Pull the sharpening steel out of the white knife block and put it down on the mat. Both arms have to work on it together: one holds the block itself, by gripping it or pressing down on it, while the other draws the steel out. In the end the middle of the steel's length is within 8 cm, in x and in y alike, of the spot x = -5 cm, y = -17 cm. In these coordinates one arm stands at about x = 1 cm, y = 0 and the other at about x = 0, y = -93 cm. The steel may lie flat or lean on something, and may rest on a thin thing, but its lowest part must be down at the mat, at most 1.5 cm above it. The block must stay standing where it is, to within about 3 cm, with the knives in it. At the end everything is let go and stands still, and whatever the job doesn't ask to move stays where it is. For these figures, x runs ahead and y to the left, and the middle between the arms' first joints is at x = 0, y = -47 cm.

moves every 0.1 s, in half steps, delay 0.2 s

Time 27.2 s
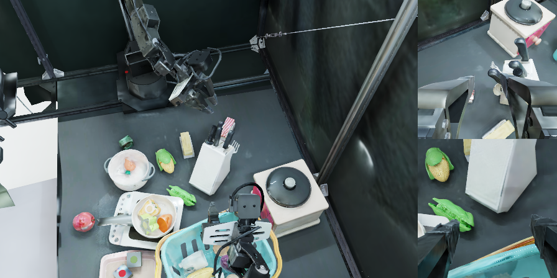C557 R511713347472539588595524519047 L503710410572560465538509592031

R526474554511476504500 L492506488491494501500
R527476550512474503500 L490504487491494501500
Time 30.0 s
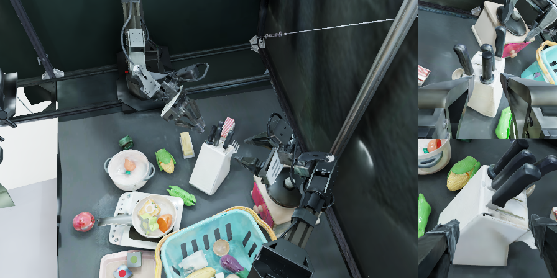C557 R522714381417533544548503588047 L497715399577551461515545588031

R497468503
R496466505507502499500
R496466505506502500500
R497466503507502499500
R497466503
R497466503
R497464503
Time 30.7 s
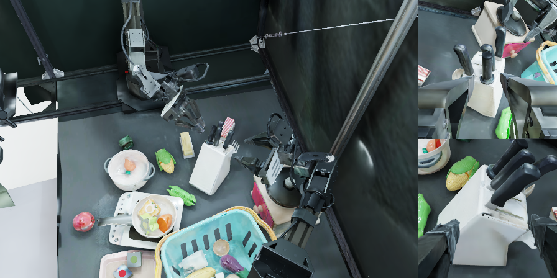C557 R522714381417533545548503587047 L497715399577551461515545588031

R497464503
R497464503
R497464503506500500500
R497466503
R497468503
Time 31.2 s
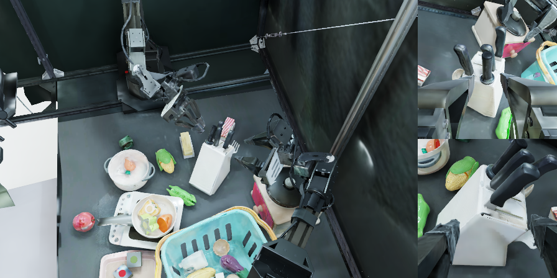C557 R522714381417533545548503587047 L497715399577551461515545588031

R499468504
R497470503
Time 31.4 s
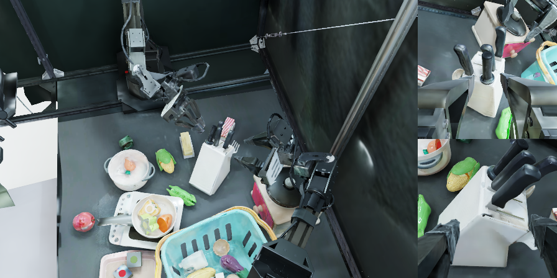C557 R522714381417532544548503588047 L497715399577551461515545588031

R499470504
R499468504
R492484510500502489500 L505502498
R485496516495502481500 L510502497
R476506523492500471500 L516504498
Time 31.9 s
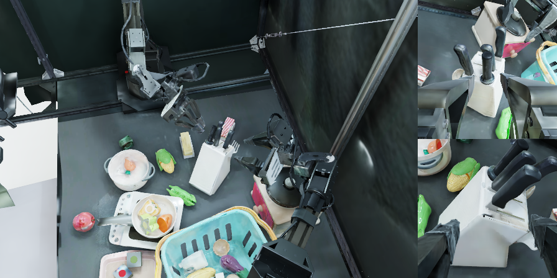C557 R522714381417534544548504588047 L497715399577550460516545588031

R469510524492500467500 L522504498
R468512526488500465500 L525504497
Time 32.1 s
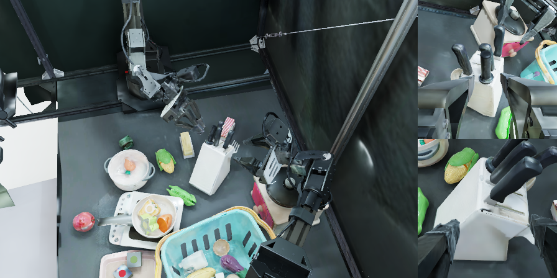C557 R520717382420542543549504587047 L497715398576550460517545588031

R471514525488500465500 L524502494
R482502519495500474500 L517500494
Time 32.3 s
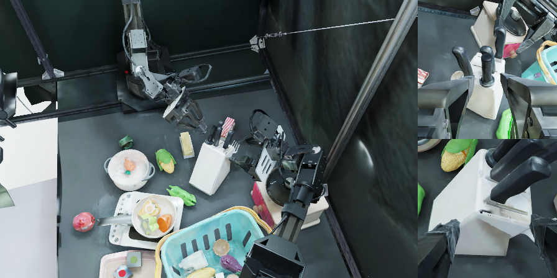C557 R517720384424552540549504587047 L499716398576551460516545588031

R488504514497502481500 L516498493
R494506515497504486500 L516496491
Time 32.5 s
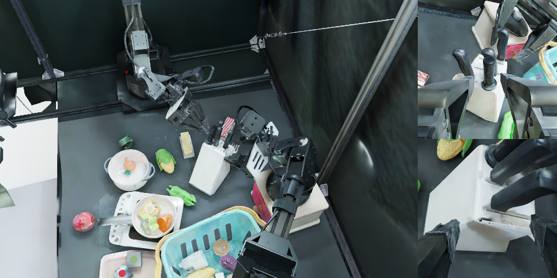C557 R514722385429560537548502588047 L501717398576551460516544588031

R494504515498504488500 L518496492
R493496512501502492500 L516494493
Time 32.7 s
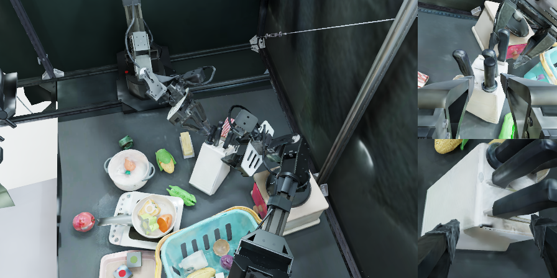C557 R514724386432564536549502587047 L502717398576551460516544588031

R491494511 L511494494
R491498511 L512494492
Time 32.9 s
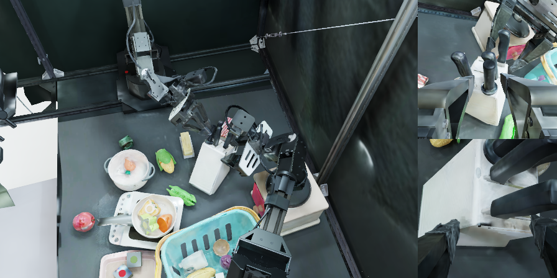C557 R513725386434566536549502587047 L502718397576551460516544588031

R491502511 L514494493
R490504509 L514494493
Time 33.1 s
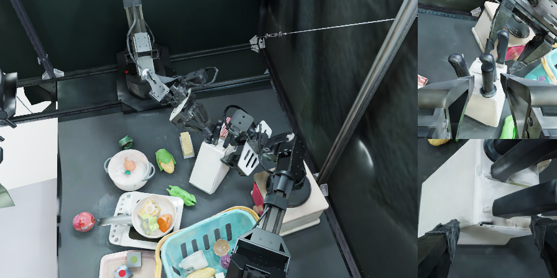C557 R513726387434566537550502587047 L503718397576551460517544588031

R491506505 L516494493
R490508503 L514494493
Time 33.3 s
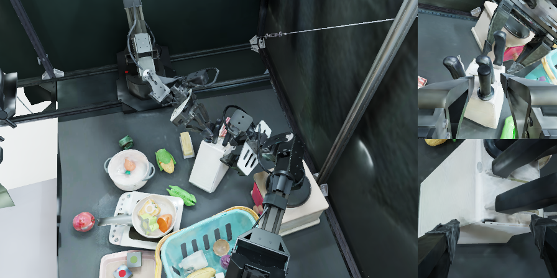C557 R513726387434566537550501587047 L503718397576551460517544588031

R492504503 L513494494
R495504502 L509492495
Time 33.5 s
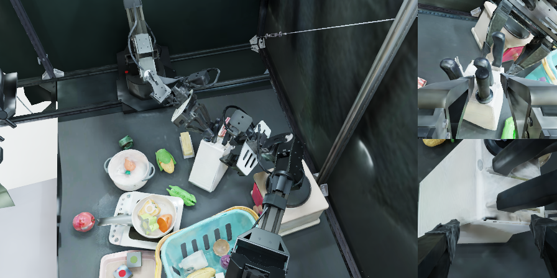C557 R513726388434565538550501587047 L504718397576551460516544588031

R493504501 L506492496
R493504501 L506492496
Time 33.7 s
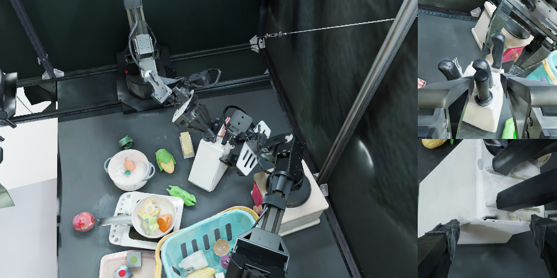C557 R513726388434565538550500587047 L504718397576551460516544588031

R496504500 L506492496
R493504501 L506492496
R495502502 L506492496
R493504501 L506492496
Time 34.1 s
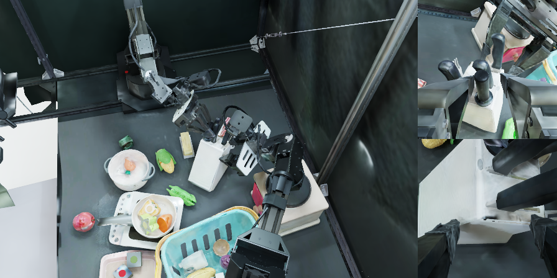C557 R513726388434565538550500587047 L504718396576551460516544588031

R493504501 L505496498
R493504501
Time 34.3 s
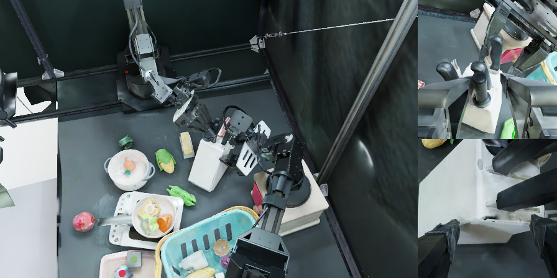C557 R513726388434565538550500587047 L505717396577550460516545588031

R493504501
R495502502
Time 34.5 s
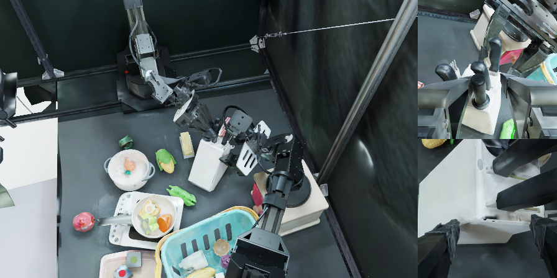C557 R513726388434565538550500587047 L505717396577550460516545588031

R493504501 L498500506498498499500
R493504501 L494500510498494499500
R496504500 L494500510
R495502502 L488502513500496500500
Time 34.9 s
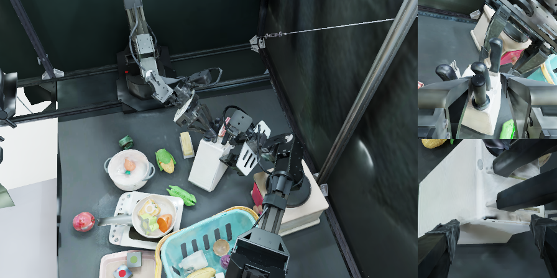C557 R513726388434565538550500587047 L505717397578550462514546588031

R493504501 L486502514500496500500
R493504501 L488504513
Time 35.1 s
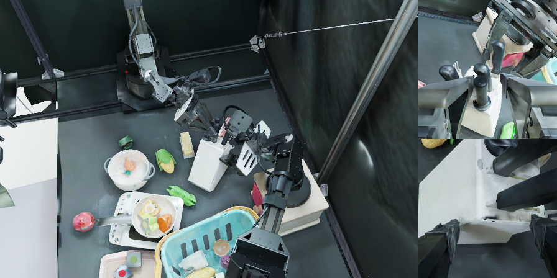C557 R513726388434565538550500587047 L505717398579550463512546588031

R496504500 L490506509
R493504501 L493506508
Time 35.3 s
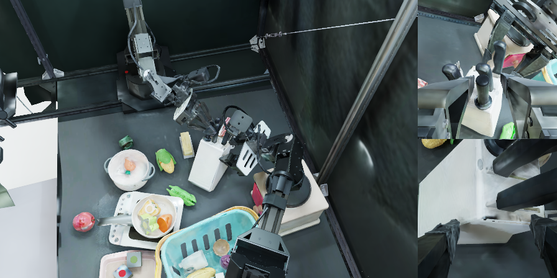C557 R513726388434565538550500587047 L505716398579549464511546588031

R493504501 L491506505
R493504501 L492506503
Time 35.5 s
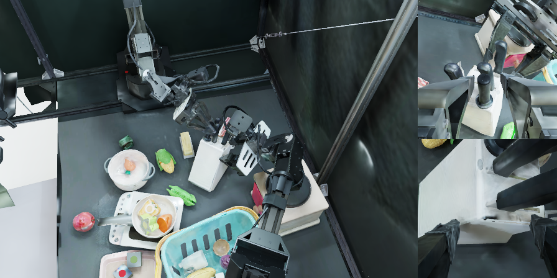C557 R513726388434565538550500587047 L504716399579549464511546588031

R493504501 L492506503
R495502502 L492506503
R493504501 L492506503
R493504501 L494506504
R493504501 L494506504
R495502502 L494506504
R493504501 L494506504
R493504501 L494506504
R495502502 L495504502
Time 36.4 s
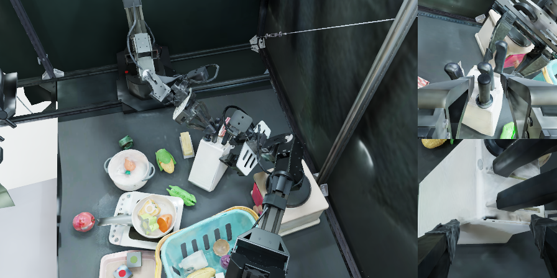C557 R513726388434565538550500587047 L504717399579550464511546588031

R495502502 L496502500
R493504501
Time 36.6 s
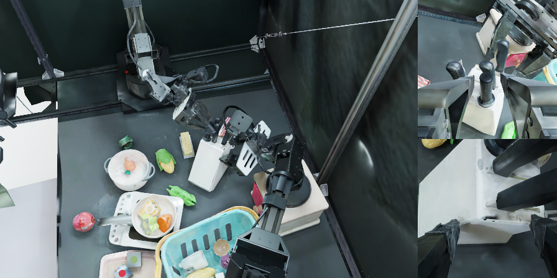C557 R513726388434565538550500587047 L504717399579550464511546588031

R493504501
R493504501
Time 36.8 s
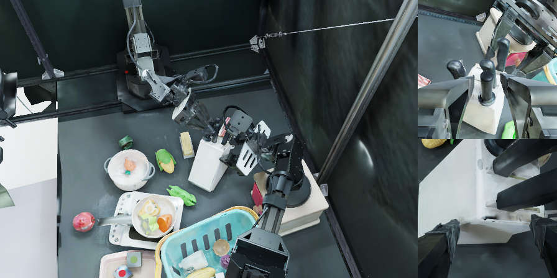C557 R513726388434565538550500587047 L504717399579550464512546588031

R493504501
R493504501 L498498499500500500469
R495504502 L500498500500498500469
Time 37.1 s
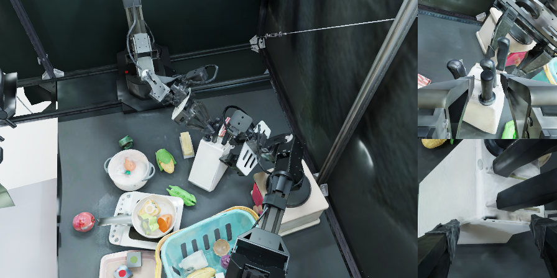C557 R513726388434565538550500587047 L504717399579550464512546588031

R493506501 L500498500500498500484
R494506500 L502500501500500500489
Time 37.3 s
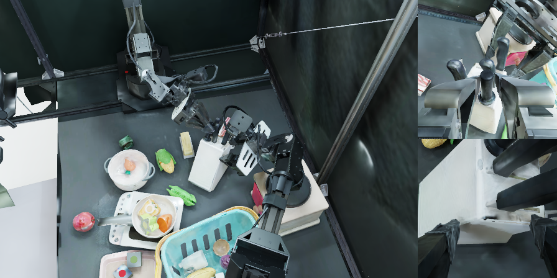C557 R513726388434565538550500587047 L503717399579550464512546588012

R494504500 L502500501500500500489
R494504500 L502500501500500500489
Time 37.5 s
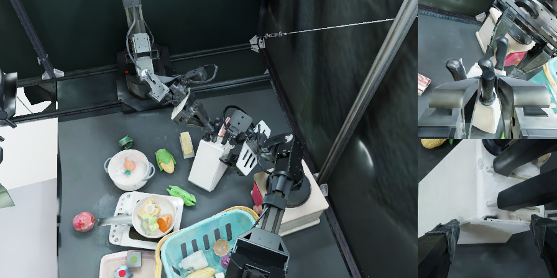C557 R513726388434565538550500587047 L503717399579550464512546588012

R494506500 L505494504
R494506500 L506488507
R494506500 L511472515
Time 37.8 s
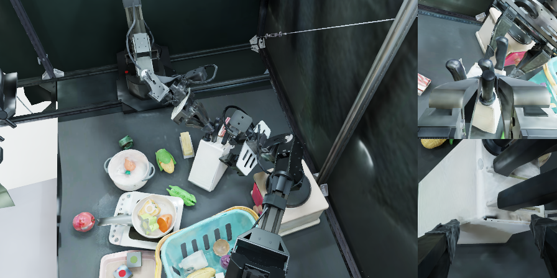C557 R513726388434565538550500587047 L503717399579550464512546588012

R494506500 L515460521
R496504500 L519448527
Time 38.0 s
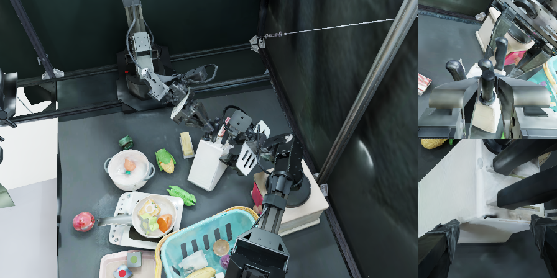C557 R513727388434565538550500587047 L503716400578550463513545588012

R494504498 L521440528
R494504498 L524434531496496500490
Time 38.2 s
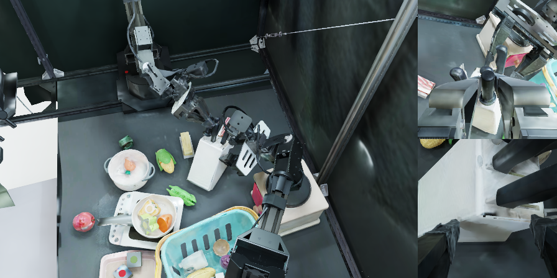C557 R513727388434565538550500587047 L504712402578550463513544589011

R494506498 L524434531496496500490
R494506498 L525432529
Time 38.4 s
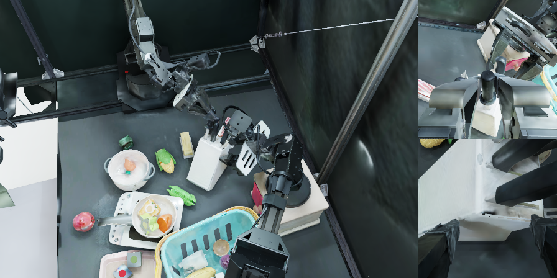C557 R513727388434565538550500587047 L506706406579550463513544589011

R494504498 L523434529
R494504498 L519452518
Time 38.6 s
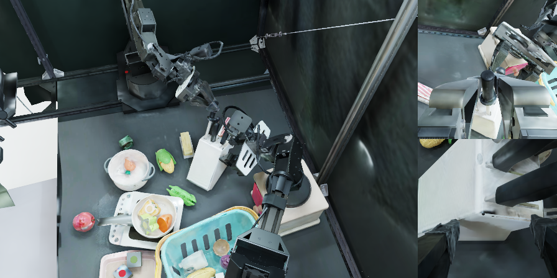C557 R513727388434565538550500587047 L507702408579550464513544589011

R494504498 L516458515
R494506498 L514458512
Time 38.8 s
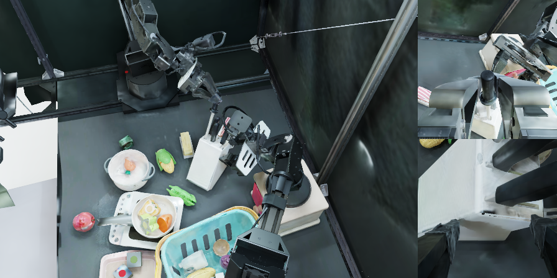C557 R513727388434565538550500587047 L509697411579550464512544589011

R494506498 L514458512
R494504498 L515462510
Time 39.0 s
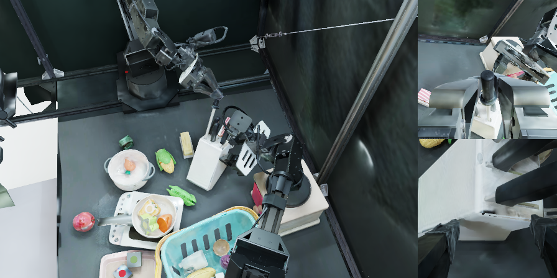C557 R513727388434565538550500587047 L510695413579550464512544589011

R494504498 L512468507
R494504498 L513470505
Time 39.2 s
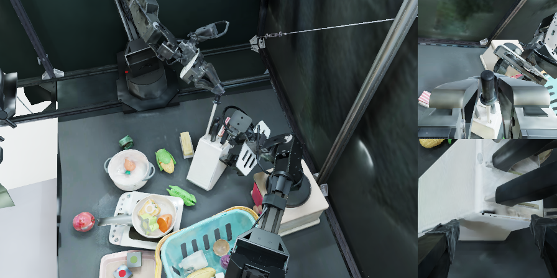C557 R513727388434565538550500587047 L510693414579550464512544589011

R494504498 L511470504
R494504498 L511472504
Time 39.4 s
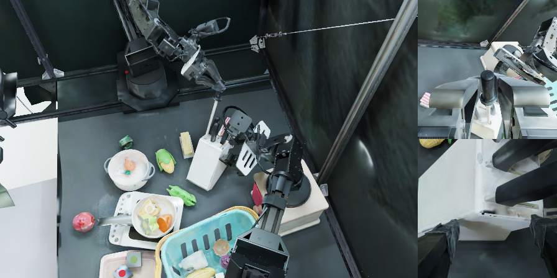C557 R513727388434565538550500587047 L511692415579550464512544589011

R494504498 L511472504
R494506498 L510474502
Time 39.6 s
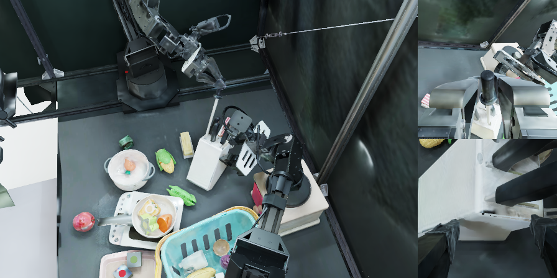C557 R513727388434565538550500587047 L511690415579550464512544589011

R494504498 L509478499
R494504498 L507484499
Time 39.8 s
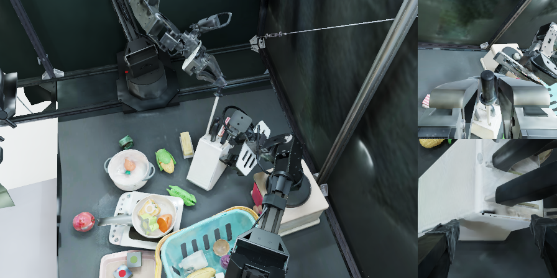C557 R513727388434565538550500587047 L511689416579550464512545589011

R494506498 L507486499
R494506498 L507486499
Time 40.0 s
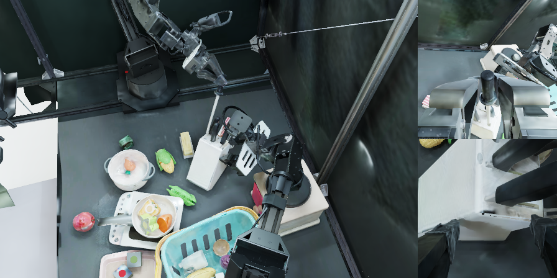C557 R513727388434565538550500587047 L511689416579550464512545589011

R494506498 L508488497
R494506498 L508488497
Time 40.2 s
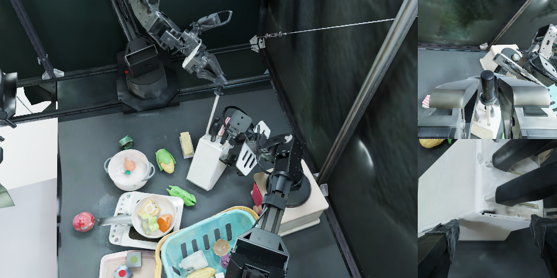C557 R513727388434565538550500587047 L511689416579550464512545589011

R494506498 L508488497
R494504500 L508488497
R494506498 L508488497
R494506498 L507490499
R494504498 L503494497
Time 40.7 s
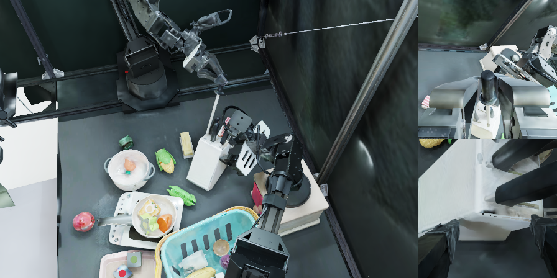C557 R513727388434565538550500587047 L512687416579550464512545588011

R494506498
R494506498
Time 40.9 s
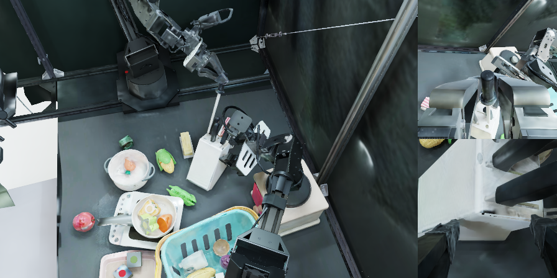C557 R513727388434565538550500587047 L512687416579549464512546588011

R494506498
R494498498 L495498502501500507490
R494492498 L491496507504500512490
R500486496 L478500517508500523490
